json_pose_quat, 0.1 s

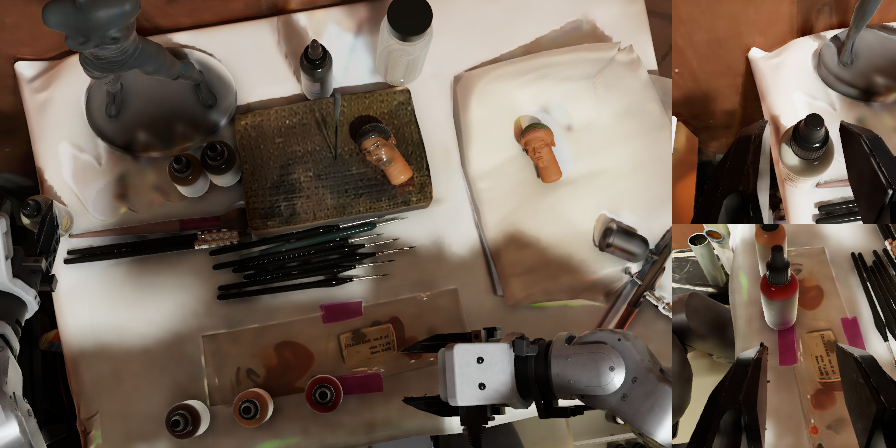R 136 -39 89, 8 83 -55, 99 -10 -1, 37. L 338 294 80, 87 -14 -48, -16 -99 1, 38. Camera 154 29 870, 16 -2 -99, -15 -99 0
{"right": {"position": [0.136, -0.039, 0.089], "rotation": [0.321, -0.654, -0.589, -0.350], "gripper": 0.037}, "left": {"position": [0.338, 0.294, 0.080], "rotation": [0.044, 0.857, -0.068, 0.509], "gripper": 0.038}}

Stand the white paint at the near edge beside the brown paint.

{"right": {"position": [0.142, -0.053, 0.092], "rotation": [0.319, -0.656, -0.586, -0.353], "gripper": 0.038}, "left": {"position": [0.339, 0.292, 0.080], "rotation": [0.046, 0.855, -0.068, 0.512]}}
